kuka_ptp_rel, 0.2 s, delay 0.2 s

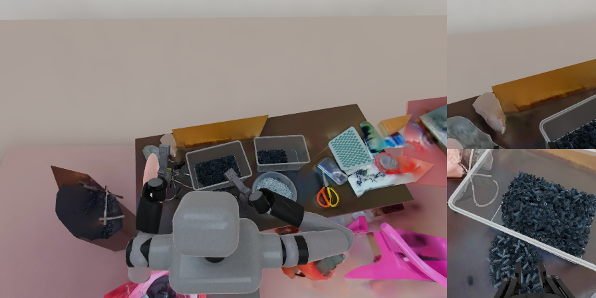R joints 16 56 -52 -133 71 45 -34, 328 -54 134, 48 44 -76, 64 -77 -3, 23. L joints 8 17 3 -125 -23 59 8, 469 216 192, 81 -11 -57, -14 -99 -2, 70. Camera -102 -24 1284, 50 0 -87, -1 -100 0

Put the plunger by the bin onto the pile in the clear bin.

R: PTP_REL {A1 7.89, A2 -4.59, A3 -0.98, A4 7.41, A5 -3.63, A6 3.66, A7 10.57}
R: GRIP(20.7)
